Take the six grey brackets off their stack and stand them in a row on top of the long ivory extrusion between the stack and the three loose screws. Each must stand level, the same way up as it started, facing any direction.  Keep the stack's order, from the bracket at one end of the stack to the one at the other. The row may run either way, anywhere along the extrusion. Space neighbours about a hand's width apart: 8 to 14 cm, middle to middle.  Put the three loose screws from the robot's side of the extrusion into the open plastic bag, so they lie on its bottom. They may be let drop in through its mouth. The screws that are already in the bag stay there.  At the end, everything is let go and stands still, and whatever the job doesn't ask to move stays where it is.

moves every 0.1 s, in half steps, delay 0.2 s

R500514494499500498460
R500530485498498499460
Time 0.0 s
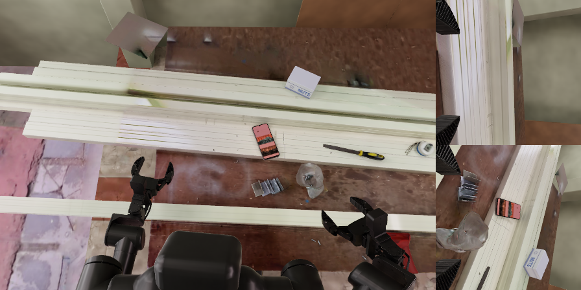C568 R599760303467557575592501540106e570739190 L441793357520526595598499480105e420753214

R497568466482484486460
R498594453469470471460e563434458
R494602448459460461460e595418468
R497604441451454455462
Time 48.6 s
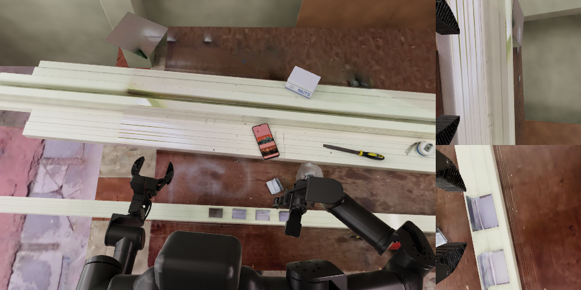C568 R569804308503600502405502531069e617707250 L441793357520526595598499480105e420753214

R468520565510580497500
R470526566508574498500e433596520
R470532568506568498500e418596528
R476530548502540501500
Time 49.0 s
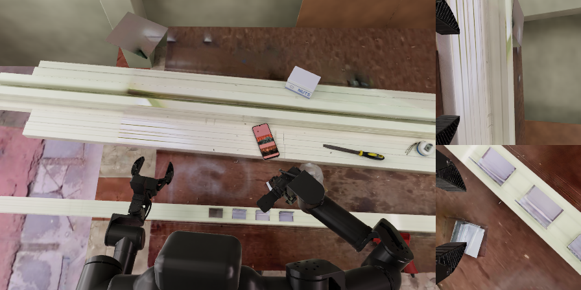C568 R565807321509599506434502575069e611718253 L441793357520526595598499480105e420753214

R485522529502512499500
R498508517
R495502505
R499498504
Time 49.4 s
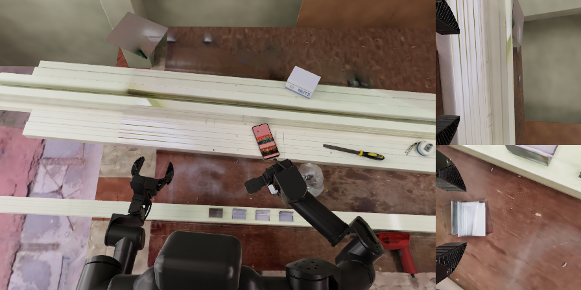C568 R561813331513599505460500592069e599732258 L441793357520526595598499480105e420753214

R499498504
hold
hold
hold
hold
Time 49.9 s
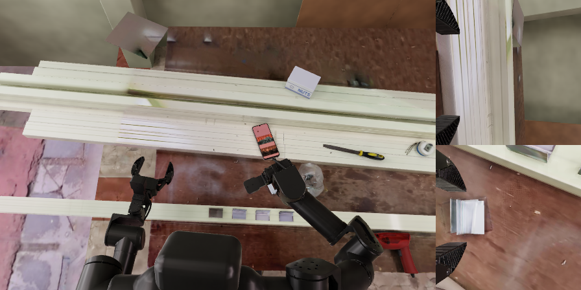C568 R561813332513599505460500592069e599732258 L441793357520526595598499480105e420753214

R502508501496500507500
R507516502493500514500
R514520507495502512500
R516524504498502507500
R507524502
R502524499
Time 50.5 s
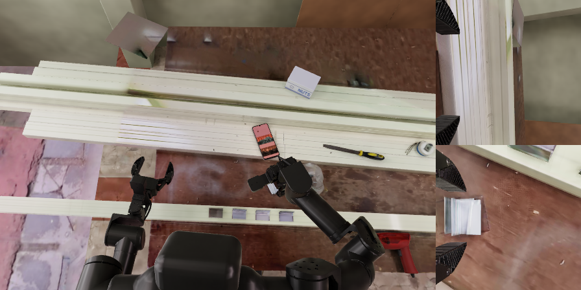C568 R561816332505600502460500592069e599731258 L441793357520526595598499480105e420753214

R499520498
R501516496
R501508496
R499504496
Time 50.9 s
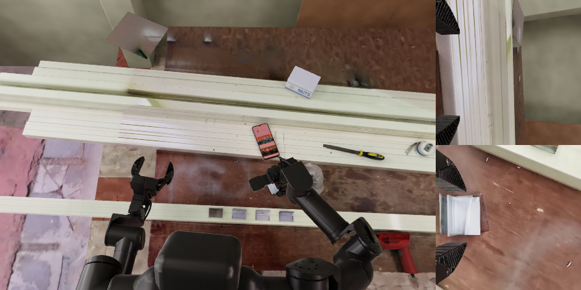C568 R562821333504600502461500592069e598732259 L441793357520526595598499480105e420753214

hold
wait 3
R499502498498500501460
R499500498498500501460
R500498500500500500460
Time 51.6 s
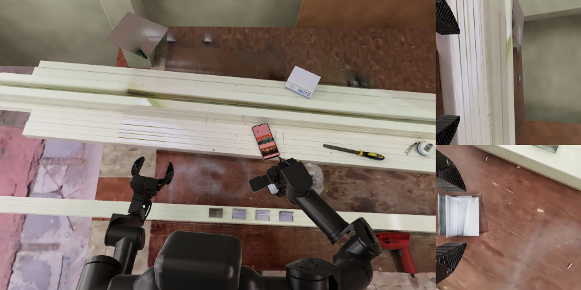C568 R562822333504600502461500592065e598732259 L441793357520526595598499480105e420753214

R500498500500500500460
R498488501500500500460
R498478499500500500460
R498442494500490500490
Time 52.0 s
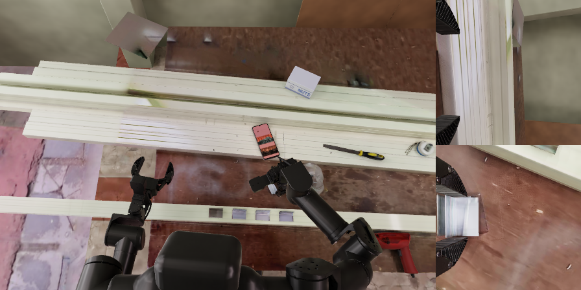C568 R562822332504600501461500592057e598732259 L441793357520526595598499480105e420753214

R501410489500482500490
R532418467502454501490
R563438442502428501490
R590468426499422498490
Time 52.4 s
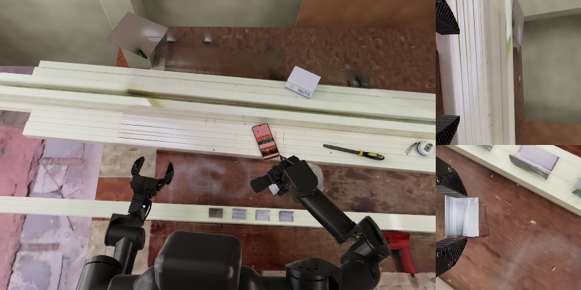C568 R561812330504600500455502589057e602729258 L441793357520526595598499480105e420753214

R584486428499420498490
R591496422499422498490
R592498420498424499490
R588512425497442497490e519446472
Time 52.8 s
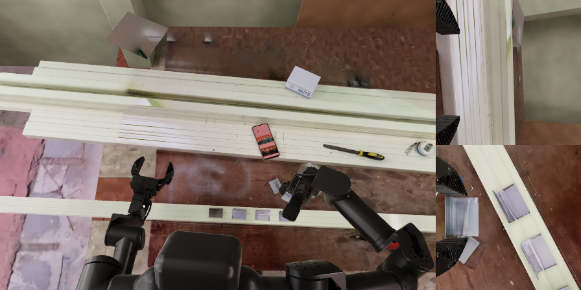C568 R574803317500600503413499549057e617709250 L441793357520526595598499480105e420753214

R577526432497460497490
R549532452498482499490
R526532472
R509526487
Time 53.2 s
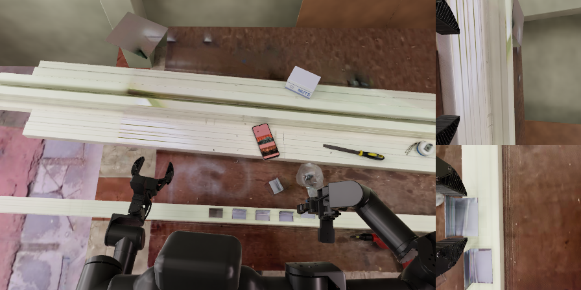C568 R592807301500600503400499505057e621696244 L441793357520526595598499480105e420753214

R505518495
R498510501
R499508498
R502504499
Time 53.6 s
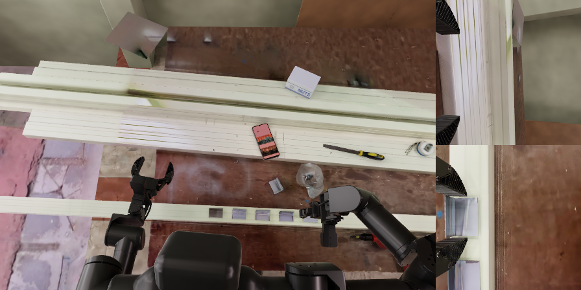C568 R595811299500600503400500504057e622697244 L441793357520526595598499480105e420753214

hold
hold
hold
R498500501500500500514
R500500500500500500514
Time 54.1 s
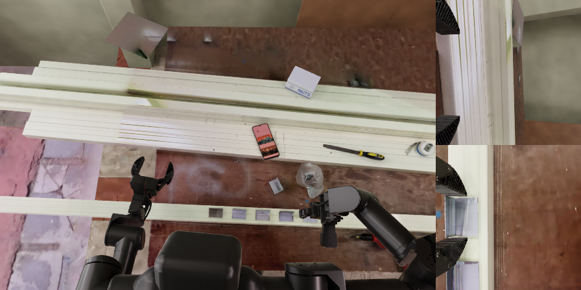C568 R595812299500600503400500504057e621697244 L441793357520526595598499480105e420753214

R500498500500500500512
R500498500500500500505
R500484500
R500472500
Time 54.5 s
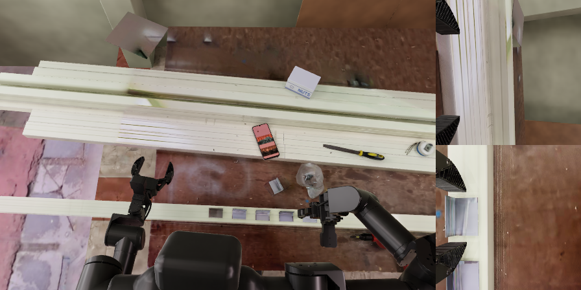C568 R594812299500600502400500505069e621697244 L441793357520526595598499480105e420753214

R486458524499512498500
R467450548500526500500
R449476572502550501500
R445506581502570499500
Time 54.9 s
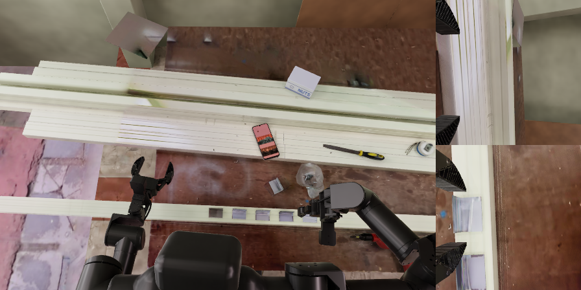C568 R592806300500600500401500512069e621697244 L441793357520526595598499480105e420753214

R439520572501574502500
R441518567501574502500
R440520570499574502500
R434522571499574504500e436602523
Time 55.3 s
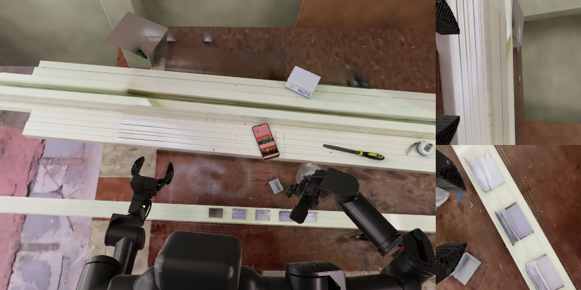C568 R581806316502600501419501558069e616710248 L441793357520526595598499480105e420753214

R439522568501558504500e432590526
R447526556501544504500
R467522540501522502500
R477516523
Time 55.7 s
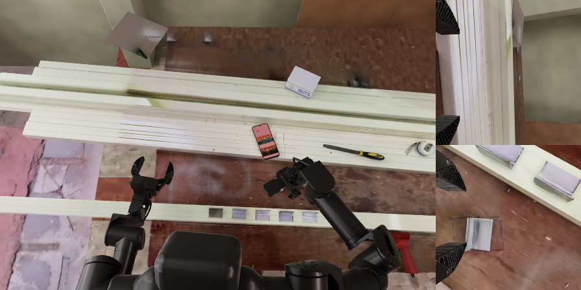C568 R570811329500600500455501589069e605727253 L441793357520526595598499480105e420753214

R495508512
R497502505
hold
hold
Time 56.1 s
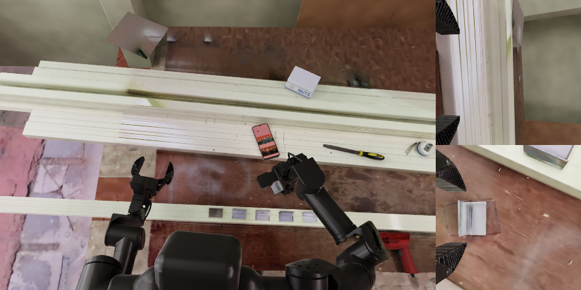C568 R566814333500600499460500592069e600731257 L441793357520526595598499480105e420753214

hold
R501508504
R501516504499502502500
R500524500
R501528502
R498528499
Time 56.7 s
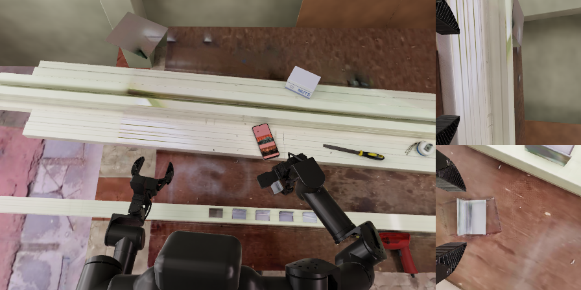C568 R566817334499600499461500592069e599732257 L441793357520526595598499480105e420753214

R498526499
R499520498
R500512500
R500506500
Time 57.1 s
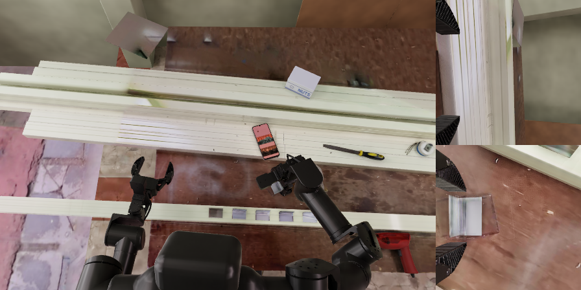C568 R566821334499600499461500592069e598733258 L441793357520526595598499480105e420753214

hold
hold
hold
R500500500501500502460
R500500500501500502460
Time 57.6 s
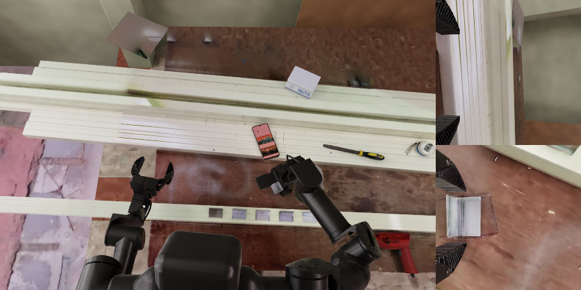C568 R566823334499600499461500592069e597734258 L441793357520526595598499480105e420753214

R502500499500500500460
R504500499500500500460
R501488498500500500460
R499476498500500500460
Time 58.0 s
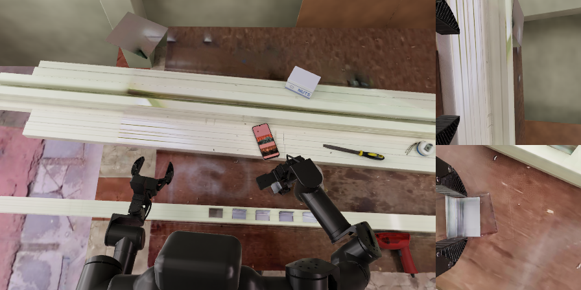C568 R566823334498600499460500592057e598733258 L441793357520526595598499480105e420753214

R493438496500496500490
R494410491500492500490
R525416460504470501490
R556434423504450501490
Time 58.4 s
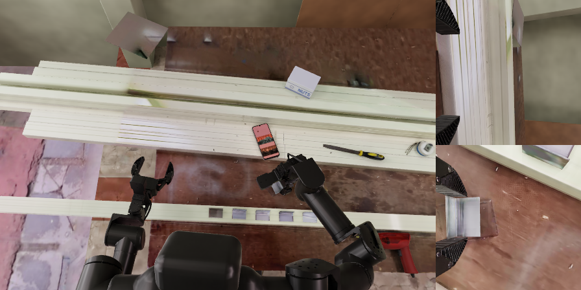C568 R566815332498600498459501591057e601730256 L441793357520526595598499480105e420753214

R586466396501434498490
R590486393501424498490
R603496396499424496490
R610494407499424496490
